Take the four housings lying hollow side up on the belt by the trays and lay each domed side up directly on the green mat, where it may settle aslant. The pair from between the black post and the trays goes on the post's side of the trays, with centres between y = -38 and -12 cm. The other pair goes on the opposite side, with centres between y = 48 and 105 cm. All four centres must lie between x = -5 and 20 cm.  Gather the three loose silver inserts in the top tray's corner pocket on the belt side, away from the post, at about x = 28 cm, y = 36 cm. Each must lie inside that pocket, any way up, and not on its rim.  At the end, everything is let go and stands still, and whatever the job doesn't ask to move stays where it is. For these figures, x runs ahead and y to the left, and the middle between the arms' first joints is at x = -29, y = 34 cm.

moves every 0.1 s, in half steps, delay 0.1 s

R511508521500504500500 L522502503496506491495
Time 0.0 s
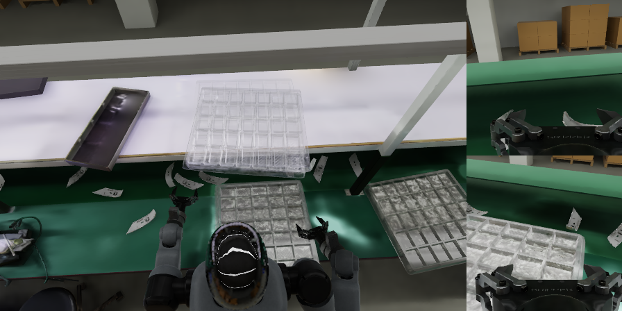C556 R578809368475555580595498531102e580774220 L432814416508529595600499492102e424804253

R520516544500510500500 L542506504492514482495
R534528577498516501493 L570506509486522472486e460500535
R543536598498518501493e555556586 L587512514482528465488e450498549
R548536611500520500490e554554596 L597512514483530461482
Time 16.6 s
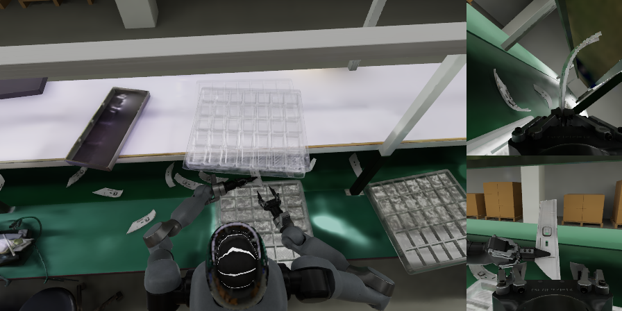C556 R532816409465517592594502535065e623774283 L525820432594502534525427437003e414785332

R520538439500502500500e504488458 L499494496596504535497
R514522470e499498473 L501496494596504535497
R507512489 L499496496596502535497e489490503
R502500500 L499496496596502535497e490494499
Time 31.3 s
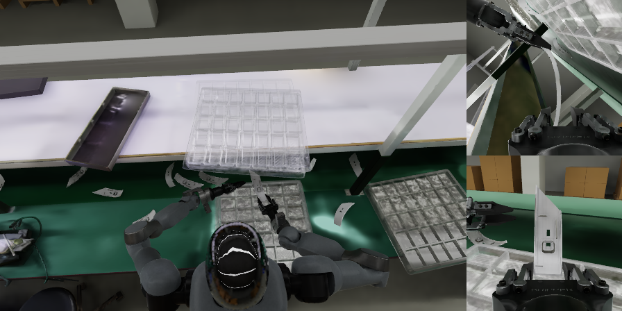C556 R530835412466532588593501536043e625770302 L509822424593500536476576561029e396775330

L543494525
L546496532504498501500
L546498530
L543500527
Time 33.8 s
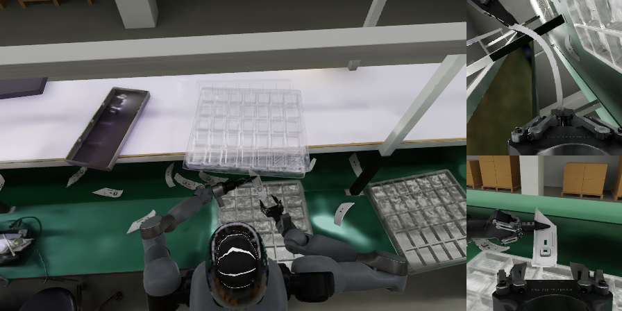C556 R534818404468536587594500535065e632758297 L525821432593498537489594532003e409779336

R467406564500498498500 L501500496414502466497
R475420551 L500500498414502466497
R480438540 L502502499411502467497
R489472518e490516508 L503500497414504466497
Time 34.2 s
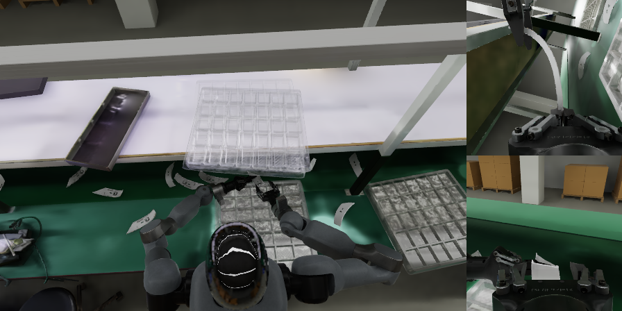C556 R529803416467537587594500535065e630760302 L525821432593499537515593466003e410782334

R494486507 L503500497414504466497
R497502497 L501504496411502467497
R497500497 L499504496405502466497
L502502492404504463497
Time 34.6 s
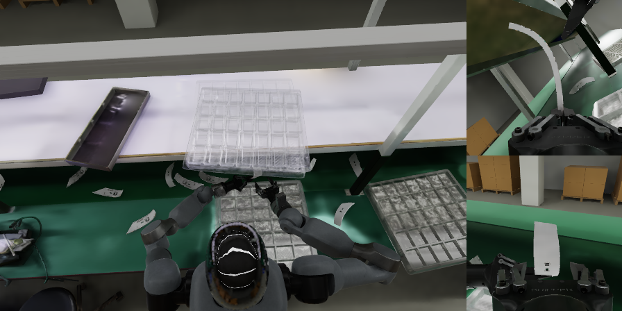C556 R528800418468536587594499535065e629762303 L525820432593499537533548418003e411783333

L504502493408504462497e520524485
R492508515 L503502497412502465497e523526483
R485516533 L498504500412502465497
R479526561 L498498500414502466497
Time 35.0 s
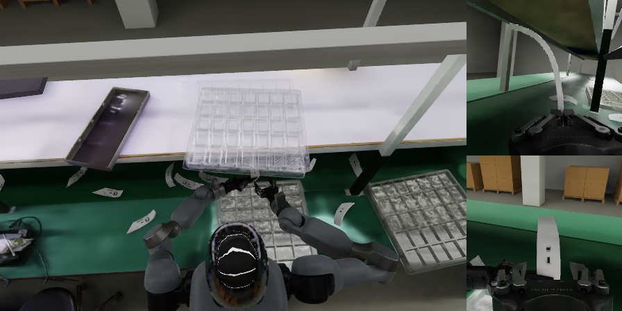C556 R526801419467536587593500536065e628764305 L525820432593499536535474410003e414787330

R475534576 L500502498415502468497
R481530567 L501502496434502475497
R487524552 L500500498453500482497
R493514527e479522511 L500502500476500490497
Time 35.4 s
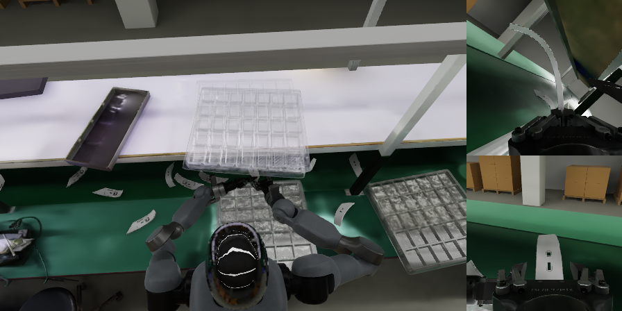C556 R522806432467536587593500536065e621772312 L525820432593499536523424439003e417789329

R498506510e489514501 L503500497
hold
hold
hold
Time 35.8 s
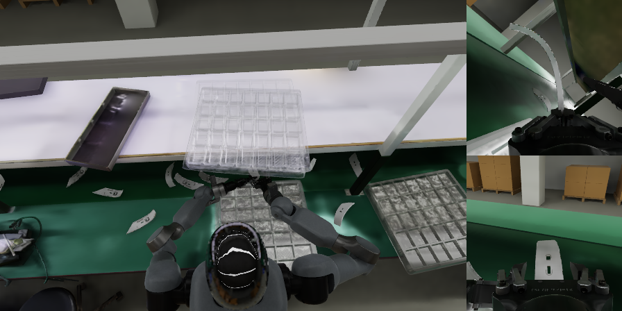C556 R521807434467536587594500535065e618774313 L525821432593499536521420444003e418790329

R499508512498500501500
R494514523497498503500
R493518537
R491520545497500503500
R487520542
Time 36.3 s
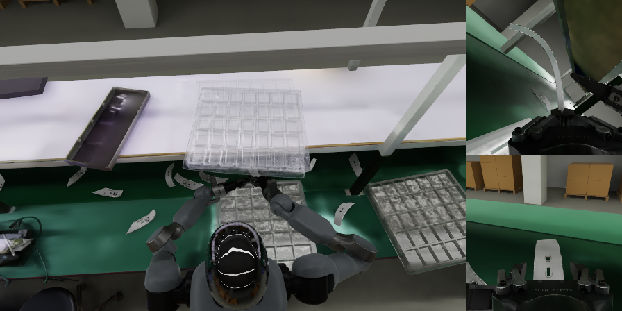C556 R519810439465537586593502537065e616776316 L525820432593499536520420444003e418790329

R488516538
R489514528
R493510521
R497506512500498500467
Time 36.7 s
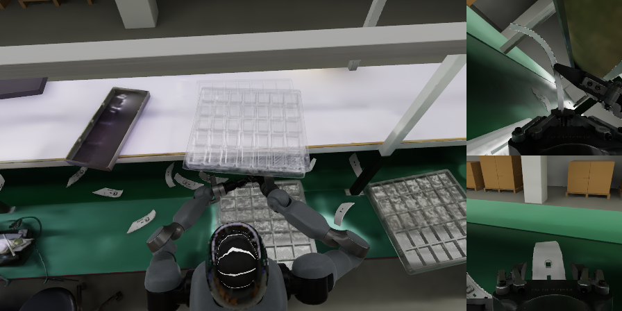C556 R517813446465537586593503536065e611778320 L525820432593499536520420444003e418790329

R499504506500498500467
R501500504500500500476e495508497
R501500502500502500486e495508497
R501500502500502500486
